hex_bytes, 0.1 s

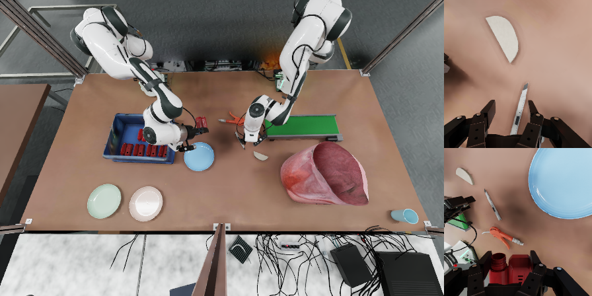R -125 841 404, 45 80 41, -87 49 1, 64. L 150 973 404, 1 100 -2, -78 0 -62, 54. Camera 1056, -1 94 34, 100 2 0

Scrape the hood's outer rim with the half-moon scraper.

7E08187E887C7A8972BAB9418258268008066C33D7
